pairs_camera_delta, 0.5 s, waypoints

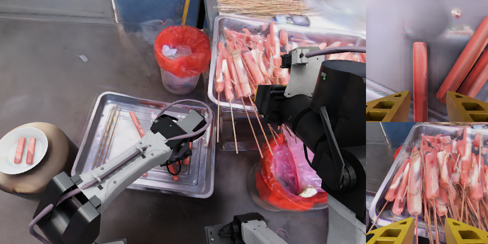R 182 -65 462, -10 -50 86, 100 -3 9, 27. L -40 104 728, -10 27 96, 92 -33 19, 32. Camera 996, 6 -48 -87

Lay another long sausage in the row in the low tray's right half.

R: position x=+0 y=+1 z=+0 rotation rx=-0.8 ry=-0.1 rz=-0.1 grip=+1 | L: position x=-10 y=+20 z=+32 rotation rx=-3.2 ry=-2.3 rz=+1.0 grip=+1
